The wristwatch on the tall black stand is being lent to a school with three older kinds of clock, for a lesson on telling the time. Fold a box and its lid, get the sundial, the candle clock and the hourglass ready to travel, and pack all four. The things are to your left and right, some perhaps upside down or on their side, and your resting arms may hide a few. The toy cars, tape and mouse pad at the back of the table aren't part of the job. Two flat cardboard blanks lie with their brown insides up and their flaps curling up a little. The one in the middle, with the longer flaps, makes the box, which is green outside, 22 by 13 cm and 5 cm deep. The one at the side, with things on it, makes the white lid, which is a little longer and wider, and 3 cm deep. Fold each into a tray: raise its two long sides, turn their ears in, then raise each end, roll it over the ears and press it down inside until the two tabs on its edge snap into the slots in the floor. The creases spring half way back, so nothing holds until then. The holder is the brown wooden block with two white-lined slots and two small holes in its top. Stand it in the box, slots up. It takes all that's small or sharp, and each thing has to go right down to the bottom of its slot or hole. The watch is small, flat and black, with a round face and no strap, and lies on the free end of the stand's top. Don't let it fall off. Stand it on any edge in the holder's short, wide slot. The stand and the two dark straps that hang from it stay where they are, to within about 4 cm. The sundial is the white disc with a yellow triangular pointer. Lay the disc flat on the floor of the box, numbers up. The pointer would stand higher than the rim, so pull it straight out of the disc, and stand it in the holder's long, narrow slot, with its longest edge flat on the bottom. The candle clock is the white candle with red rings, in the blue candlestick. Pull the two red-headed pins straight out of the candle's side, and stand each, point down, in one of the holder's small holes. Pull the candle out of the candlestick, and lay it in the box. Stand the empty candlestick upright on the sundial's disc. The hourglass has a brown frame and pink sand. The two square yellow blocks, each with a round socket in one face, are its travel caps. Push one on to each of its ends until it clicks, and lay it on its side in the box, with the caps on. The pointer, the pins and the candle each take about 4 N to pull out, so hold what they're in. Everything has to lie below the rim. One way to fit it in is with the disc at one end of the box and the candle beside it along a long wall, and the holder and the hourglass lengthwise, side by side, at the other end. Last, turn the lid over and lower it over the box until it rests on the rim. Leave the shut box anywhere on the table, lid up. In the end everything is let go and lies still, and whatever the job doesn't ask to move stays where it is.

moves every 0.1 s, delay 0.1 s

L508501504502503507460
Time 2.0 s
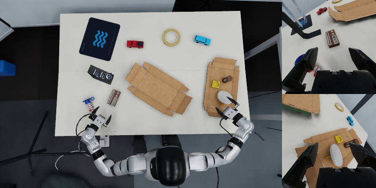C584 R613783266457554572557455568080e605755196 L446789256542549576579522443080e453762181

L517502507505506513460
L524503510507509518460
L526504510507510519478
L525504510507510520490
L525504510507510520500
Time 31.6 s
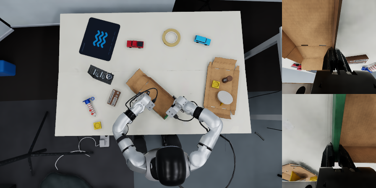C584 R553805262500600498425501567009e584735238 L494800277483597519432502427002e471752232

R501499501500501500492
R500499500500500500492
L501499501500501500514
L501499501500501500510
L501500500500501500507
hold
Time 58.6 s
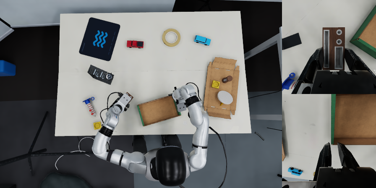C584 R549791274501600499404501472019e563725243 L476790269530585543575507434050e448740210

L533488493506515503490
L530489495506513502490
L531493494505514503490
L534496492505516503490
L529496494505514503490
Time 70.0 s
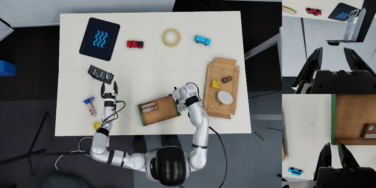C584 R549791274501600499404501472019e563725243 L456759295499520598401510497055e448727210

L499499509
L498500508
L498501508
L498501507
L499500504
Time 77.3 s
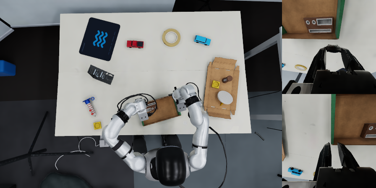C584 R549791274501600499404501472019e563725243 L496784265500599512404503473036e464723230

L517521482483497497490
L513517486487497498490
L510514488489498498490
L509512490491498499490
L507510491492498499490
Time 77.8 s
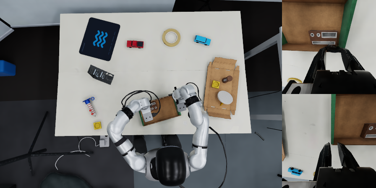C584 R549791274501600499404501472019e563725243 L502792260503600493405500470036e469727234

L506508492493499499490
L505508493494499499490
L505508493494499499490
L505508492494499499490
L505506493495500499490
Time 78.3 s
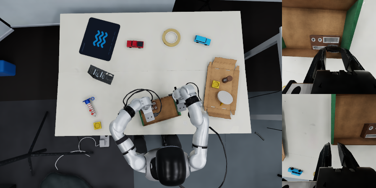C584 R549791274501600499404501472019e563725243 L505795258504599486405499468036e471729236

L503504494496500500490
L502503496
L501502496
L501502496
L501502496
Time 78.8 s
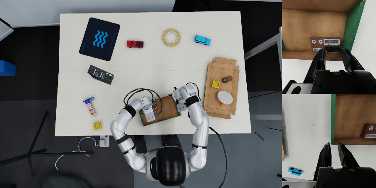C584 R549791274501600499404501472019e563725243 L506796257504599484405499468036e472730237

L501502496
L500501497
L500501498
hold
hold
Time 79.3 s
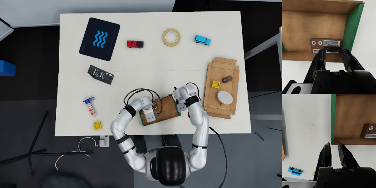C584 R549791274501600499404501472019e563725243 L506796256504598482405498468036e472731237

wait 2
L501504500500499499490
L502508501500497499490
L502507502
L500504503
L499503502
L499505502
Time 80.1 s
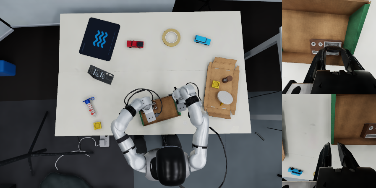C584 R549791274501600499404501472019e563725243 L506798256505598481406499466036e472732237

L499506502
L499507502
L499507502
L499508501
L499508502
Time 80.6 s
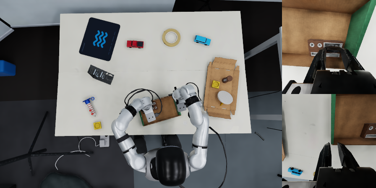C584 R549791274501600499404501472019e563725243 L506801256506598481406499465036e473733237

L499506502
L498505502
L498504502
L498503502
L498503502
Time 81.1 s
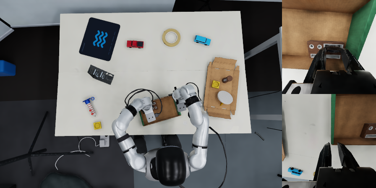C584 R549791274501600499404501472019e563725243 L507802256506598481406499467036e473734237

L498503501
L498503502
L498503501
L498503501
L498503501
L498503501
L498502501
L498502501
L498503501
R501500500500500500518 L498502501501499501514
R500500500500500500518 L498502501501500501505
R501500500500500500510 L498503501
L498502501
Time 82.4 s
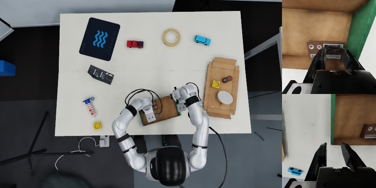C584 R549791274501600499404501472036e564725243 L507802256506598481406499467037e473734237

L498502501
L498503501
R512499499504507501500 L498494502
R523498499509514502500 L497486504
R526499497511517504500 L496472505
R519502495511516504500 L499460505
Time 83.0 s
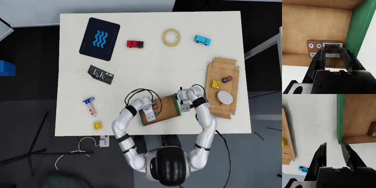C584 R557790275501600506401502484036e573722241 L506800257504598483406498466039e473733237

R510502496507510503500 L502469502
R510501497508511503500 L503484499
R515501498510514503500 L502494498
R523500499513518504500 L502495500
R521501499513517504500 L502495500
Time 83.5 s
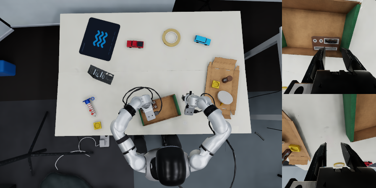C584 R566790273499598521400497508036e587719233 L505793258504598482406498466040e472729237

R521501498513517503500 L502495500
R521501498512518503500 L501496500
R521501498513518503500 L501498500
R520501499513518503500e517510481
R520501499513518503500
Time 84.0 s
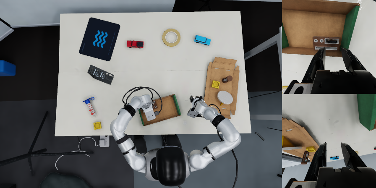C584 R578790272504592539407489536036e598720223 L506792258505598482406499466040e472729236

R517498501514517503500
R516495504515517504500
R517498502515518504500
R517499501514518504500
R518499500514518503500
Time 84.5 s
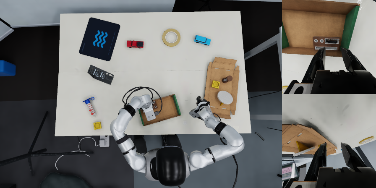C584 R588790272514584553422477558036e602723217 L506792258505598482406499466040e472729236

R517499499514518503500
R518499499514519503500
R517500499514520504500
R515500499514519504500
R515500499514520504500
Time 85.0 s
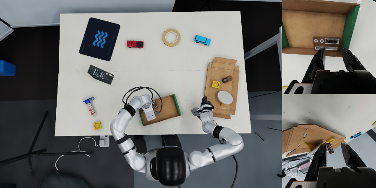C584 R597791271529573562442461572036e603727217 L506792258505598482406499467040e472729236

R515499498514520504500
R514500498514520504500
R514499498514520504500
R513499498515520504500
R514498499515520504500
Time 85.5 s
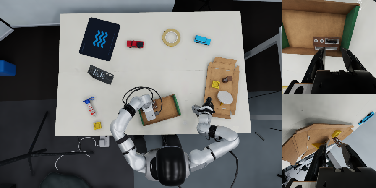C584 R603793270544562565467444576036e602736219 L506792258505598482406499466040e472729236

R514497499515520504500
R513497500515520504500
R512497499515520503500
R509494502516519502500e490555477
R505485506516513499500e490539483
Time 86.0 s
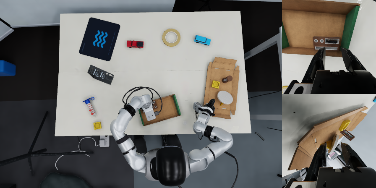C584 R609797267559557557494433574036e601750216 L506792258505598482406499466040e472729236

R509484504517515498500
R509489502515516500500
R507495499511512500500
R509496497511513500500
R508498496512516502500
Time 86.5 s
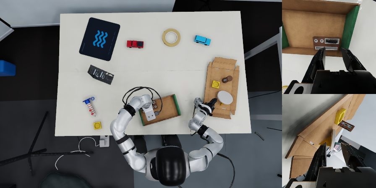C584 R611794268571547553508420560036e595764212 L506792258505598482406499466040e472729236

R506500496509512502500
R507496497505507499500
R504496498502501498500
R500498498
R499499499
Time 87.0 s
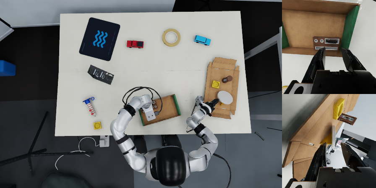C584 R613794267577543547516416551036e590768212 L506792258505598482406499466040e472729236

hold
hold
hold
hold
hold
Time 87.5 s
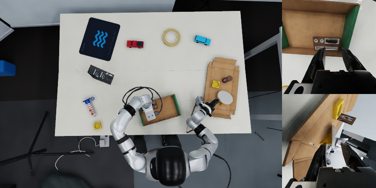C584 R613794267576543548515415551036e590769211 L506792258505598482406499466040e472729236

hold
R510503503501497500500
R518505505501495500500
R518508505499495503500
R515504508500496502500
R513503508501497501500e498505492
